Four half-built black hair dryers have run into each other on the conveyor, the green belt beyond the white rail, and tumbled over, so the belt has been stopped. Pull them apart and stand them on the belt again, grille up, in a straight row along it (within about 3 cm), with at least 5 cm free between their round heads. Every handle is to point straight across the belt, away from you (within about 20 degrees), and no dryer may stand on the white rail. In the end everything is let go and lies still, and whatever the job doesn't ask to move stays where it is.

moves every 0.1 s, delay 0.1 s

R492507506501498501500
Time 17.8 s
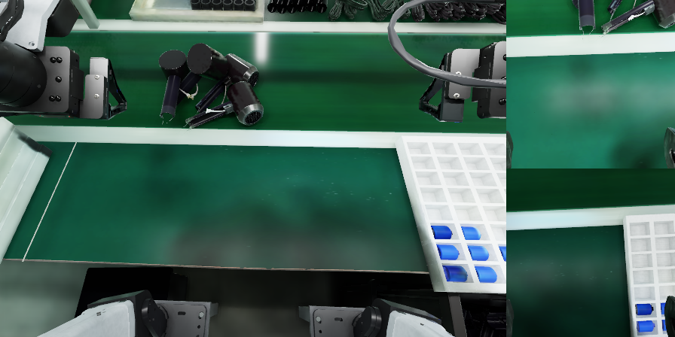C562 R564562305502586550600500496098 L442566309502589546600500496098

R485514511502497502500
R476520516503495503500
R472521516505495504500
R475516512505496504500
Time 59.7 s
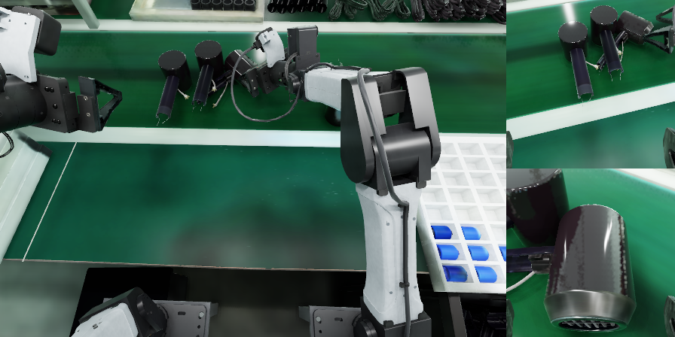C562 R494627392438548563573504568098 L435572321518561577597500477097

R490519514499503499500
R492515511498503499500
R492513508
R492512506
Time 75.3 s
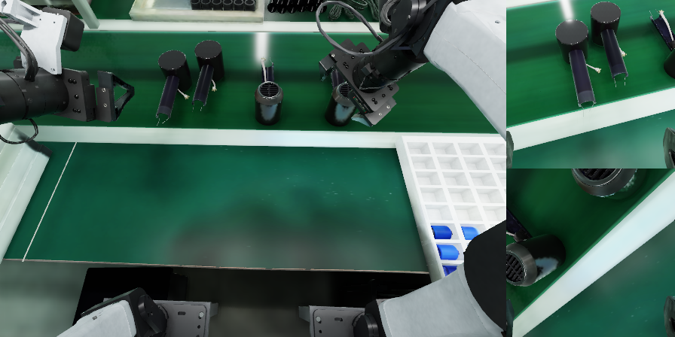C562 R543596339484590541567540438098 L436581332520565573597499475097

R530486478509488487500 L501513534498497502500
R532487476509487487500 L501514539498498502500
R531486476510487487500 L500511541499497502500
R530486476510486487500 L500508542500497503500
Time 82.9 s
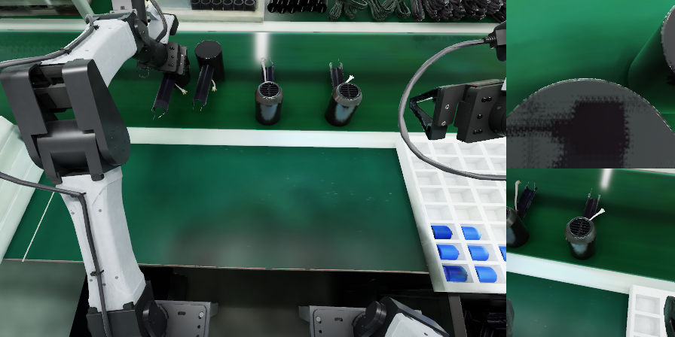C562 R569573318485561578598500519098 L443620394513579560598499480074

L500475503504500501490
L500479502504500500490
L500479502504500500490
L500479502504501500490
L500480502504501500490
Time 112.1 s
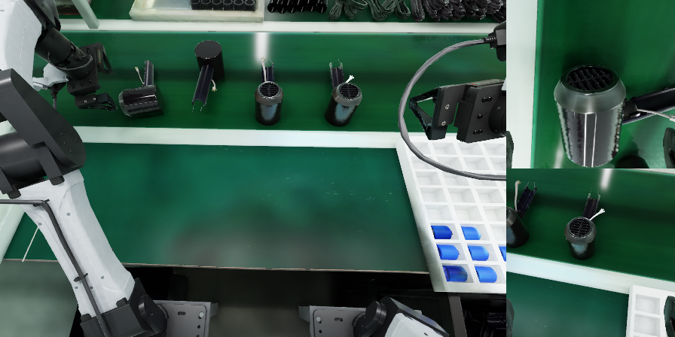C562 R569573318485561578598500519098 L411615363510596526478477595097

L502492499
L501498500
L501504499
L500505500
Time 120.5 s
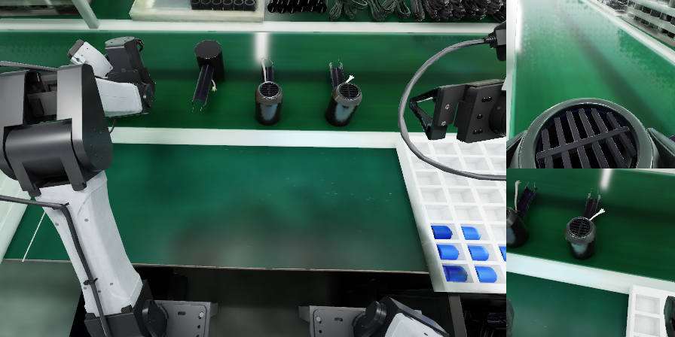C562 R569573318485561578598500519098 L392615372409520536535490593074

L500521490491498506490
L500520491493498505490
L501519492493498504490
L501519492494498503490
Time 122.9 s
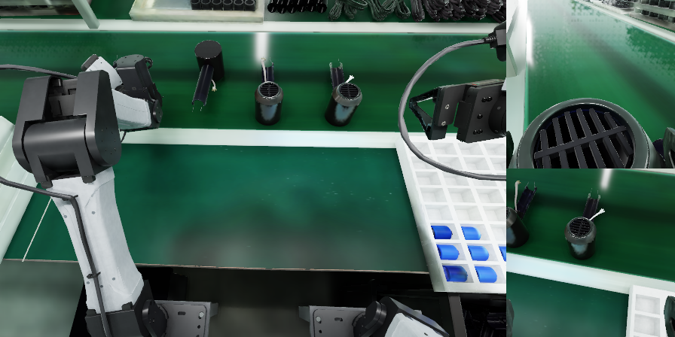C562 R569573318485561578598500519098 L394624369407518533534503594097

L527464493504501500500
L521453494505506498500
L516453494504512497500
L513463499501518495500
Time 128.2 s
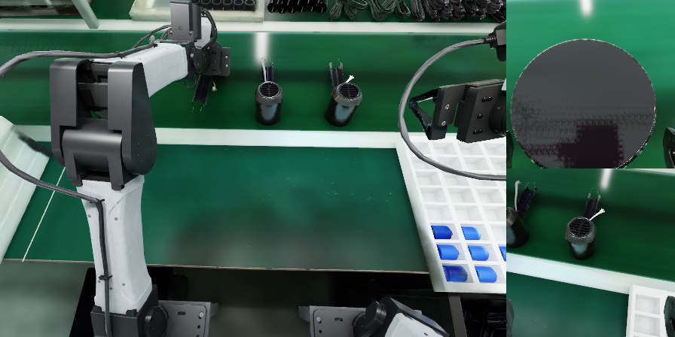C562 R569573318485561578598500519098 L466623399506565575600500492097

L500510516
L500510512
L500507512
L499502508
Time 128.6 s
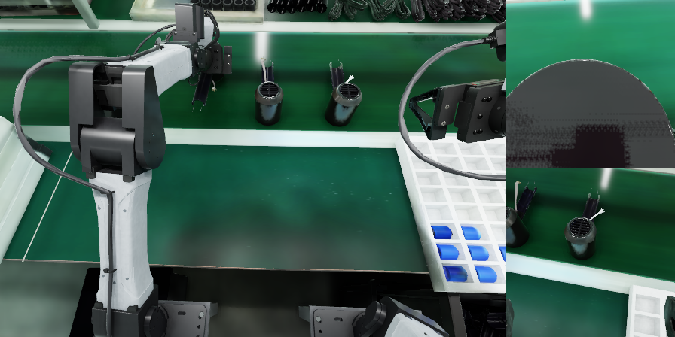C562 R569573318485561578598500519098 L467627404506565576600500492097

L499500504
L498500502
L498500502
L499500502
L499501501
L498501501
hold
L499501501500500500479
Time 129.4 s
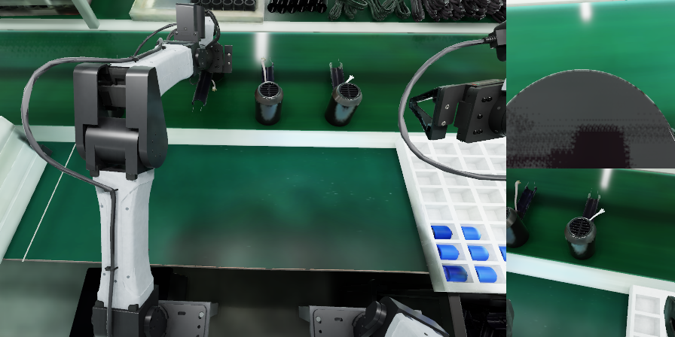C562 R569573318485561578598500519098 L467627405506564576600500492097

L499500501500500500479
L499500501500500500484
L499498500500500500494
L499499500500500500491
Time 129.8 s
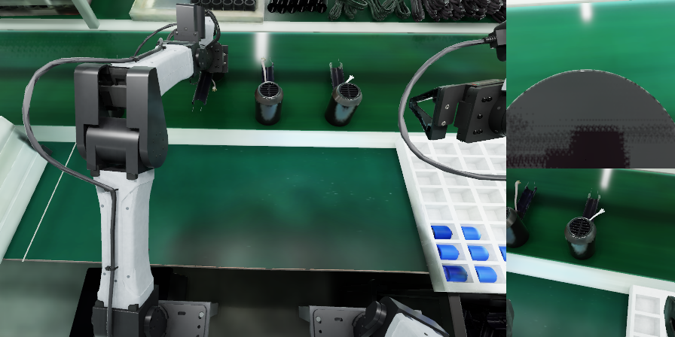C562 R569573318485561578598500519098 L467627405506564576600500492075

L499499500500500500492
L499499500500500500460
L499499500500500500460
L500484501501500500460
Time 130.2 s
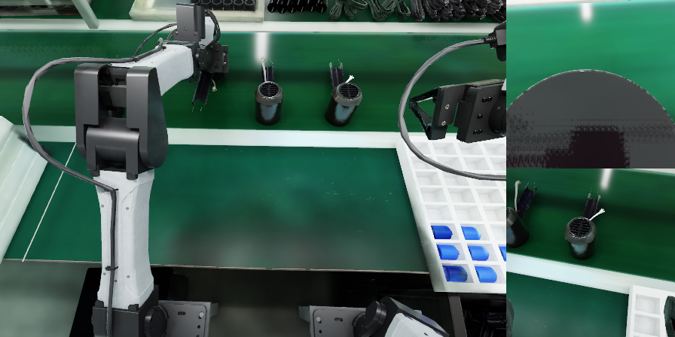C562 R569573318485561578598500519098 L467627405506564576600500492074

L500468502502500500490
L500457501
L500446502503500500490
L500450503504500499490
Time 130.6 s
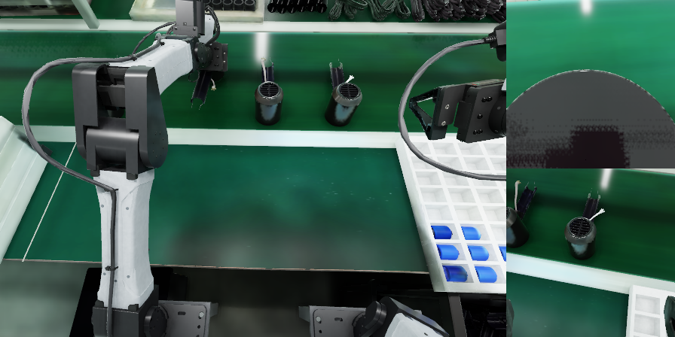C562 R569573318485561578598500519098 L467625403506569572600500492074

L500453506507500499490
L500462504507500499490
L500468501506500499490
L501468501505500499490
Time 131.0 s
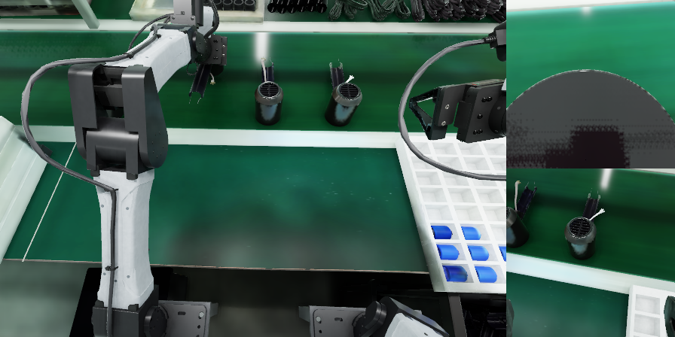C562 R569573318485561578598500519098 L467621404506568573600500492074

L500468501505500499490
L500469501505500499490
L500468503506500499490
L501473502505500499490
L501484502503500500490
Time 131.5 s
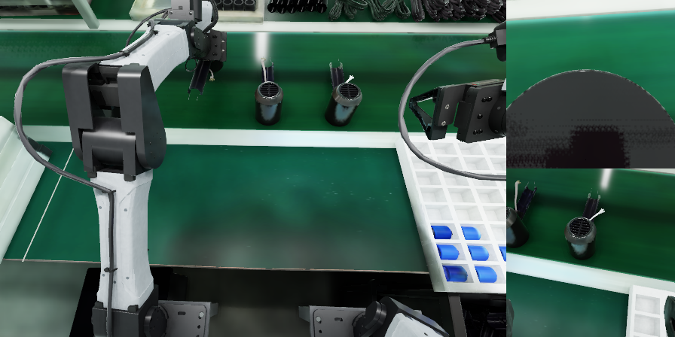C562 R569573318485561578598500519098 L467615404507565576600500491074

L500496501
L500506500
L499509499
L499508499
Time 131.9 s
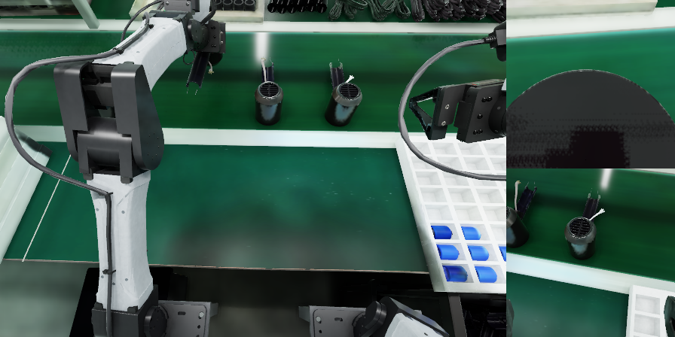C562 R569573318485561578598500519098 L467612405507564577600500491074

L499508499
L500508499
L500508499
L499507499
L499507499
L499507499
L495508493499504500490
L491509486499508500490
L486509475498514501490
L478498470500518501490
L474485468503521500490
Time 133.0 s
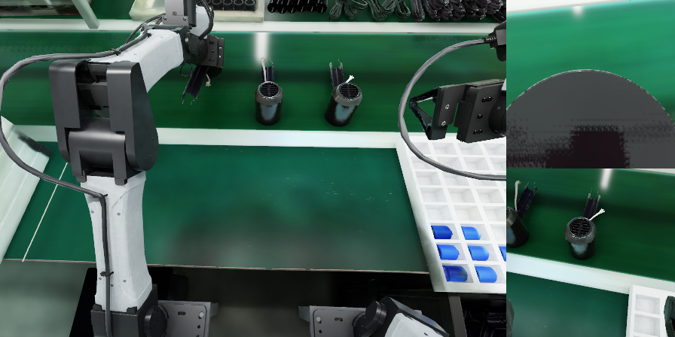C562 R569573318485561578598500519098 L464621398514569571598500482074

L475480466505523499490
L483483469505522499490
L488489467504521499490
L489495465503521499490
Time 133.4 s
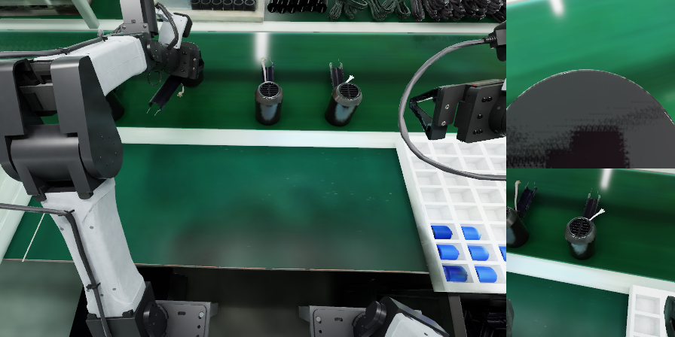C562 R569573318485561578598500519098 L453618388525568569594500466074

L488496465503519499490
L487498468503520499490
L490501471502520499490
L495503475502520499490
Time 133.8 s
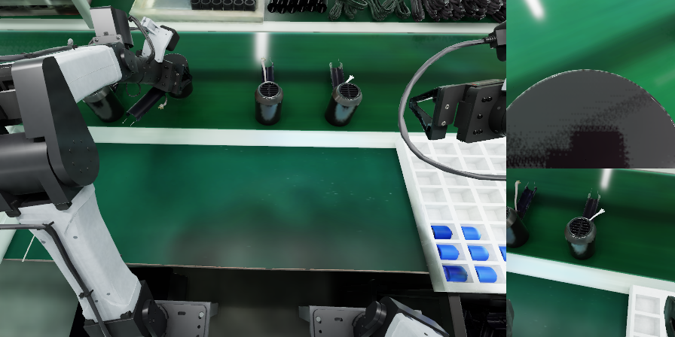C562 R569573318485561578598500519098 L447619379536568564587500451074

L501506482503518498490
L506508489503515498490
L508512492502512497490
L507516492499510497490
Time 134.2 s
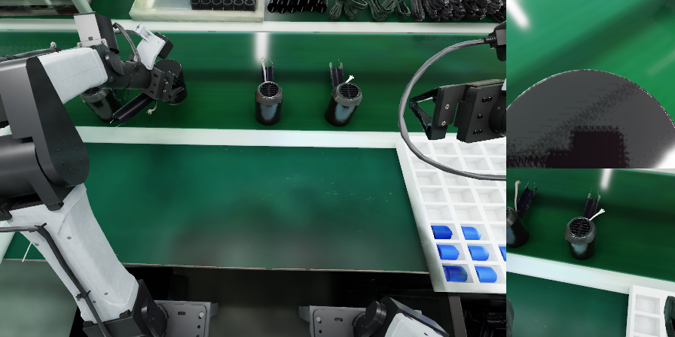C562 R569573318485561578598500519098 L446619376544566561579504439074

L505520493498507496490
L503523494497505496490
L503523496498504496490
L502523496498503496490
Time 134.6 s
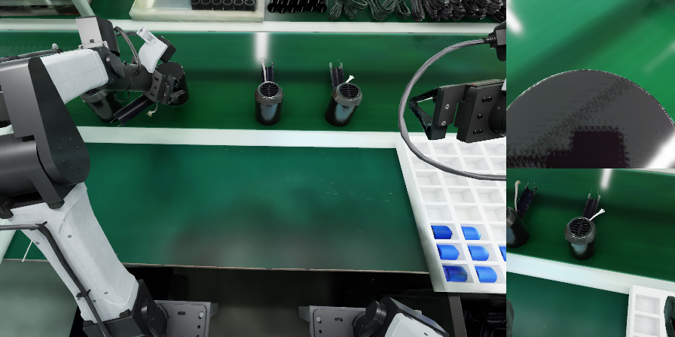C562 R569573318485561578598500519098 L446621375546567559577503437074

L503520496498503496490
L503519494497503496490
L503519494497502496490
L502518494497502496490
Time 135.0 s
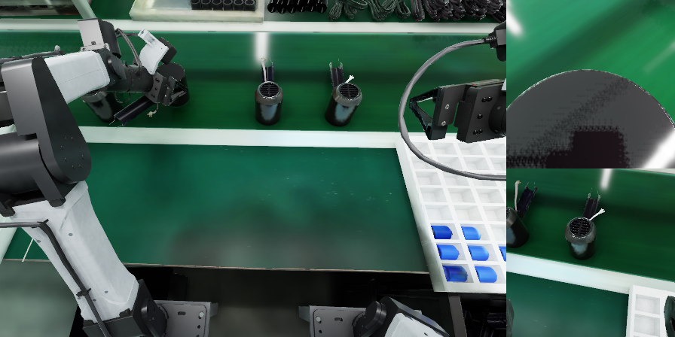C562 R569573318485561578598500519098 L446622376546566559577504436074

L502518494497502496490
L502518494496502496490
L502517494496502496490
L502511495498501497490
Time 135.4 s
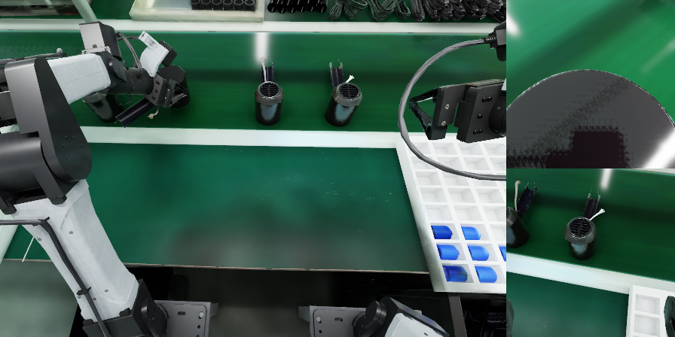C562 R569573318485561578598500519098 L446625375548566558576501435074

L502504497
hold
hold
hold
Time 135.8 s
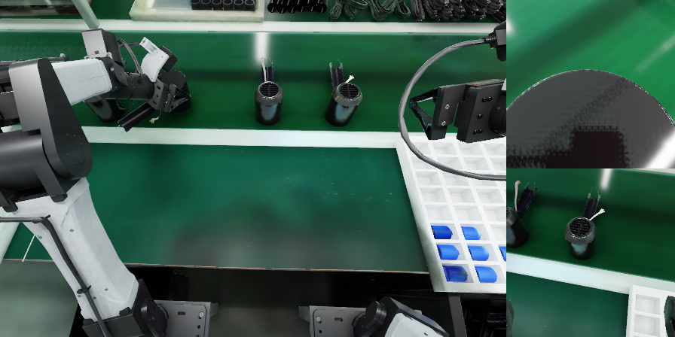C562 R569573318485561578598500519098 L447627374549566557576500435074

hold
L501499500500500500524
L501499500500500500524
L501499500500500500520
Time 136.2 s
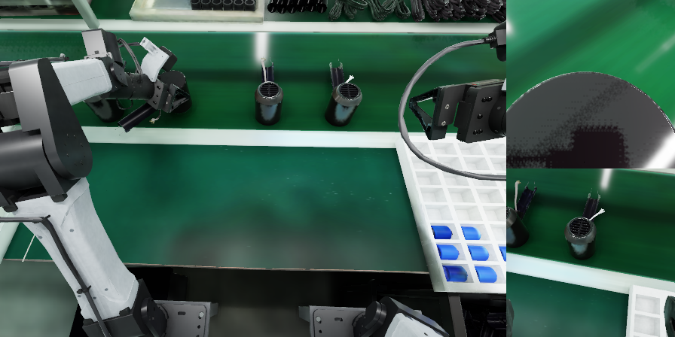C562 R569573318485561578598500519098 L447626374550565557575499434097

hold
L494496495
L490493490
L483487481
L476479475
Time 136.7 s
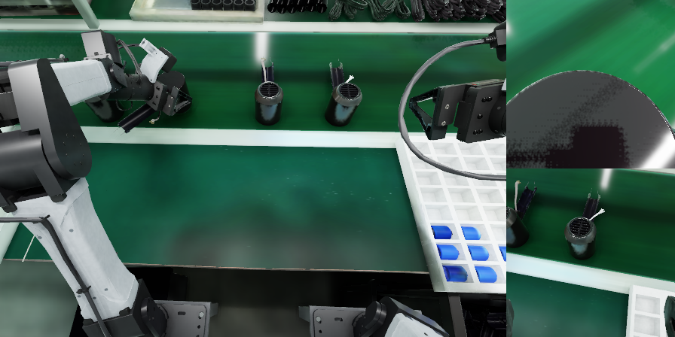C562 R569573318485561578598500519098 L446628372550566555576497435097

L476471476503495502500
L478469480505492503500
L486476486505485502500
L488483491503479502500
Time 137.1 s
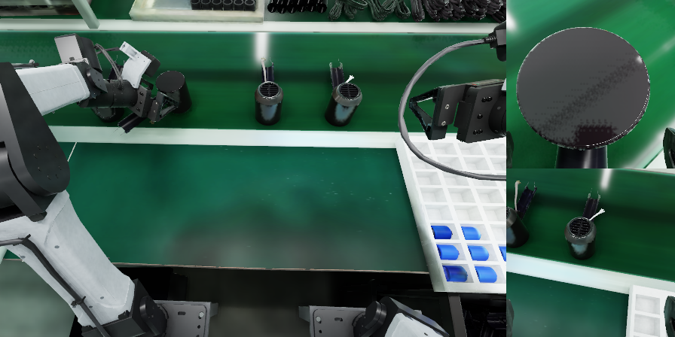C562 R569573318485561578598500519098 L439621366546564562579502439097

L491490490500473500500
L493491490499470500500
L500489488499468499500
L505486487499468499500
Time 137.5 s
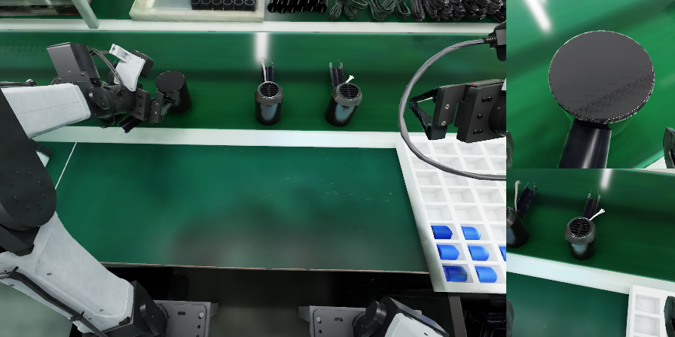C562 R569573318485561578598500519098 L438618363529561573592504460097

L508483484500467499492
L507480483501465500492
L509479482502464500500
L509479482503464500500
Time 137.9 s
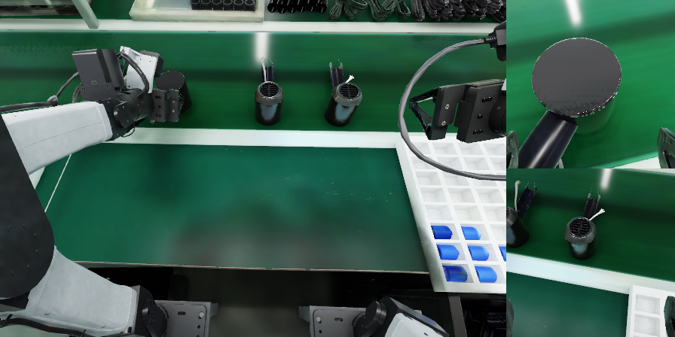C562 R569573318485561578598500519098 L446614357510561579599503485090

L508482486503463501500
L507485489504462501500
L506491494504461501500
L505494499504461501500
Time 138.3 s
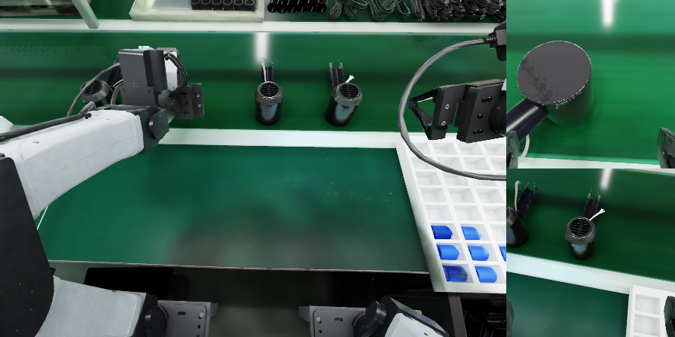C562 R569573318485561578598500519098 L456611354489560579599503512090

L504495510506461502500
L506498519508461502500
L506502522508461503500
L506503522509462503500
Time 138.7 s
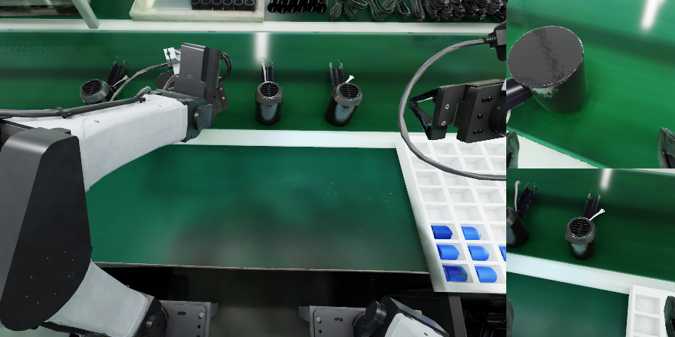C562 R569573318485561578598500519098 L463615358465561571591506541090

L503499521511463503500
L501497520513463503500
L498495517515465503500
L497495515516466503500
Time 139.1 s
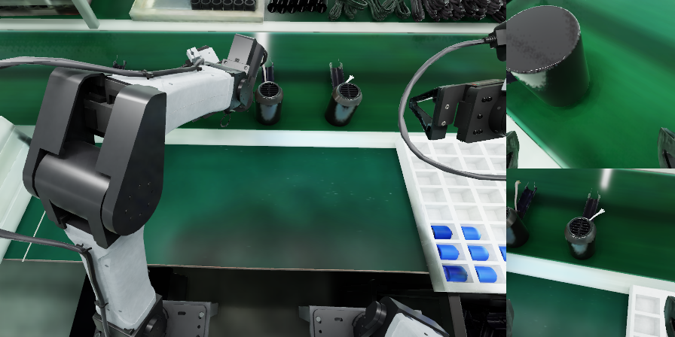C562 R569573318485561578598500519098 L466620363442561555574509567090

L493495510516468504500
L491495510517469504500
L489497510517476504500
L490498510517482503500
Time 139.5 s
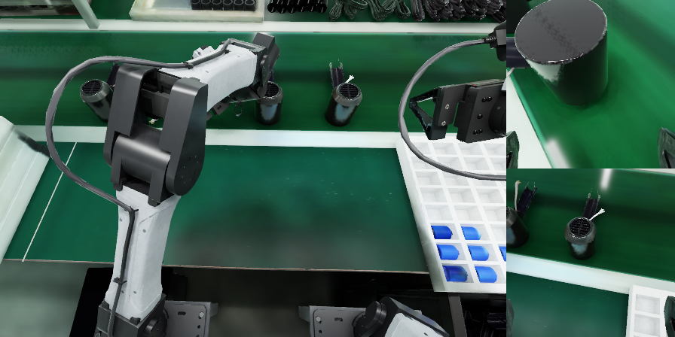C562 R569573318485561578598500519098 L464622365428557539551507586090

L489497507512487504500
L489496506509490505500
L489498507507492506500
L487500506506492506500
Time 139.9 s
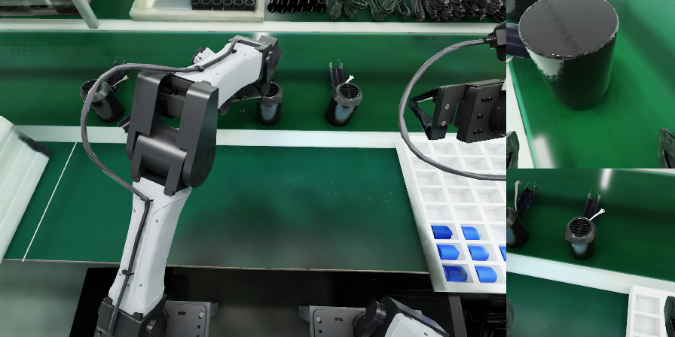C562 R569573318485561578598500519098 L464624366425556535543500590090

L485501505505492506500
L486499505505493506500
L488496504504495507500
L491494504504497507500
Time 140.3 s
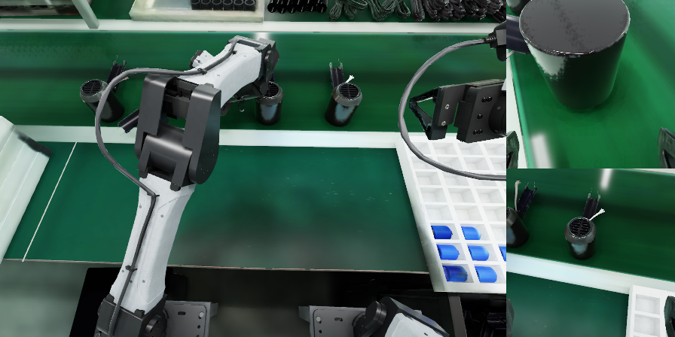C562 R569573318485561578598500519098 L462626367423556532537499593090

L492493503503498507500
L492493503503498507500
L492494503502499507500
L493495503502499506500
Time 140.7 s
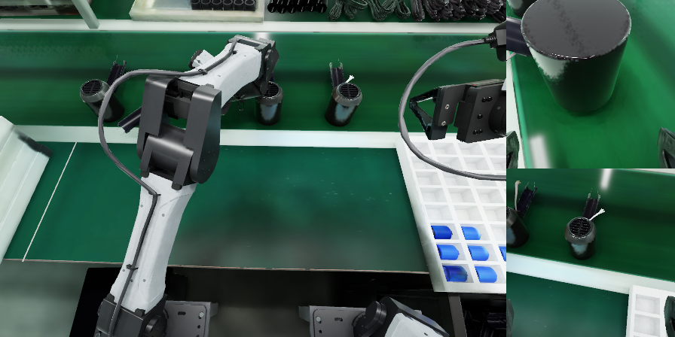C562 R569573318485561578598500519098 L462625367422554532537498593090

L494496502501499505500
L496497501
L498498500
hold
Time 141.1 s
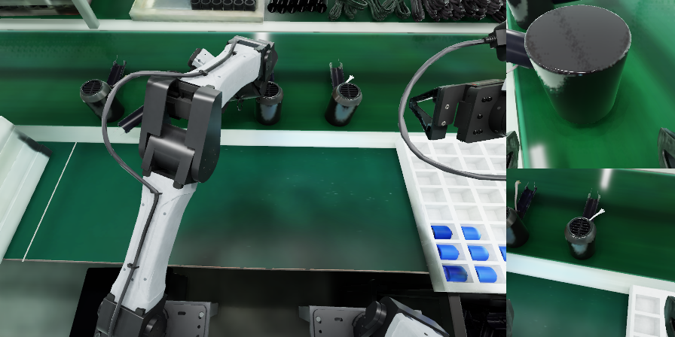C562 R569573318485561578598500519098 L460624368419550532536499593090

hold
hold
hold
L493506502
L486511504500500499500
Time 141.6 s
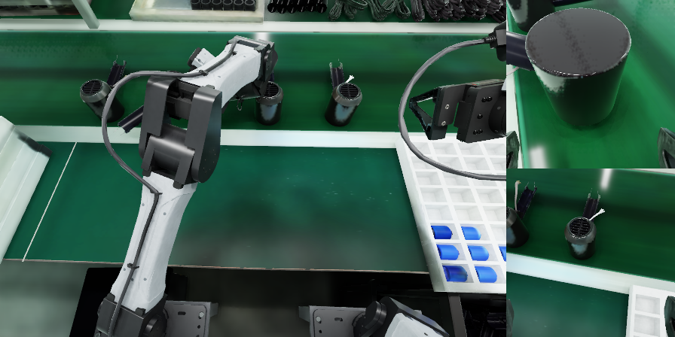C562 R569573318485561578598500519098 L460624368419549532536498593090

L477517505
L472519503496502500500
L473514502495503500500
L477508501494503500500
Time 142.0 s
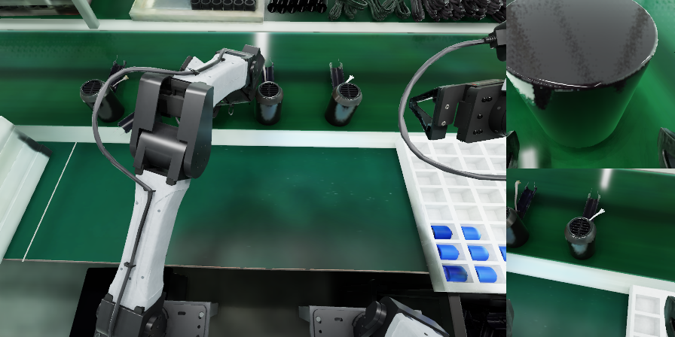C562 R569573318485561578598500519098 L451634371419549531534497594090

L483499503496504500500
L487496505498504499500
L489496504498504499500
L490494505499503499500
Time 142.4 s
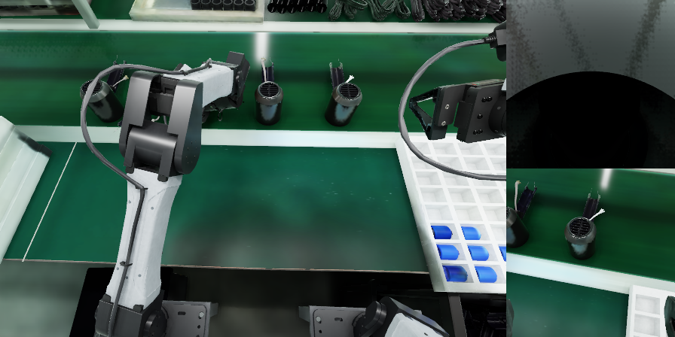C562 R569573318485561578598500519098 L445638372418549531534499594090

L491493504499503499500
L491495503498503498500
L493496500498502498500
L494496499497502498500
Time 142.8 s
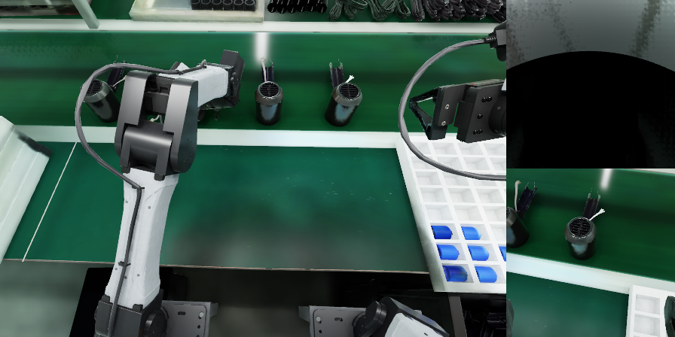C562 R569573318485561578598500519098 L442638374418547532536498593090

L496497498498502497500
L498496498498502497500
L501496498498502497500
L502496498498502497500
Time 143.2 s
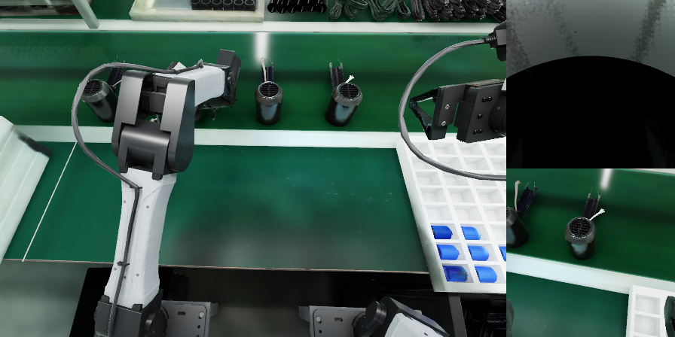C562 R569573318485561578598500519098 L441638374418548531535499594090

L502496499499502497500
L501496499
L501496501501501499487
L501496502501500500487
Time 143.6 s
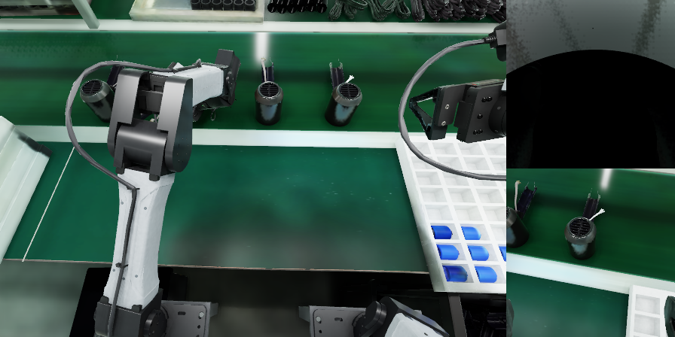C562 R569573318485561578598500519098 L441638373420551532537500593083

L500495502501500500488
L500495501501499501493
L500495501502499501491
L500495502502499501492
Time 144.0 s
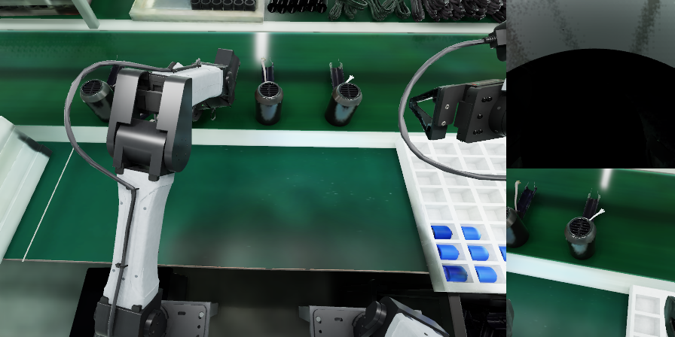C562 R569573318485561578598500519098 L442638373420551532537500593074

L500495502502499501460
L500495502502499501460
L500481504503499500460
L501467506504499500490
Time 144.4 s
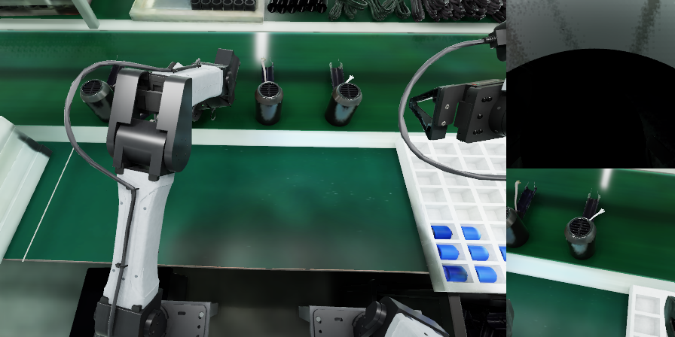C562 R569573318485561578598500519098 L441638373420551531537502593074

L501455505505500500490
L500446504505500500490
L500455504505500500490
L501470506506500500490
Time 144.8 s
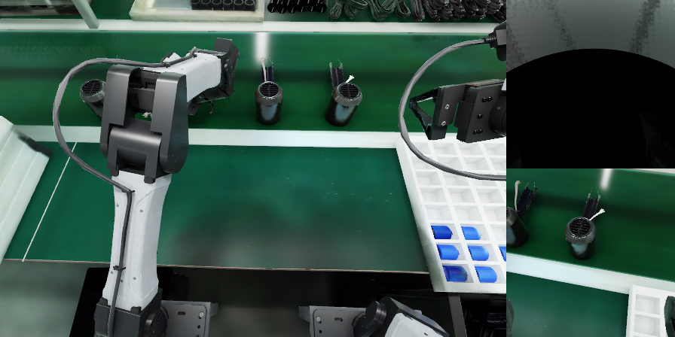C562 R569573318485561578598500519098 L441627373420552531537501593074

L500485505504500500490
L500493502
L500494502
L500494502
L500494502
L500494502
L500494502
L500495502
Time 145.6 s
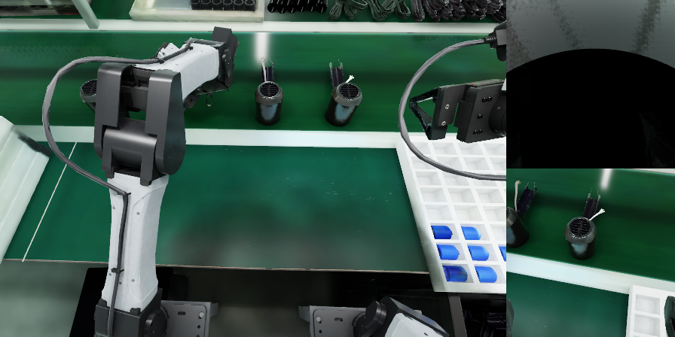C562 R569573318485561578598500519098 L442624373420551532537499593074

L499496501
L499497500
L499497500
L499498500
L499498500
hold
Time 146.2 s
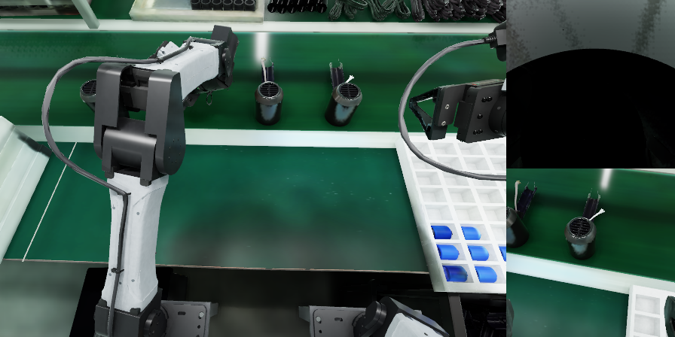C562 R569573318485561578598500519098 L442624374420551533537499593073

hold
hold
hold
hold
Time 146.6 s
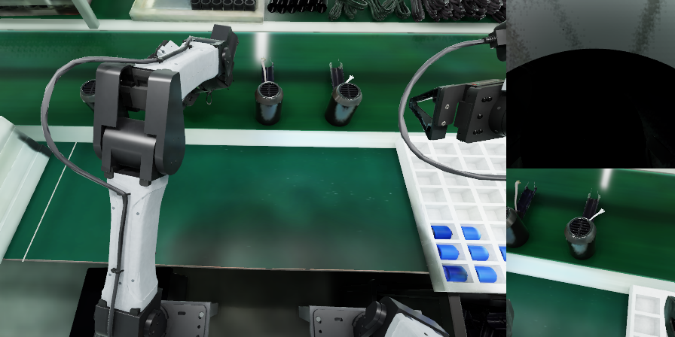C562 R569573318485561578598500519098 L441623374420551533537499593073

hold
L500501499497502501490
L501501499494505502490
L501501498489510503490
L502503497485513504490
L502508494480516505490
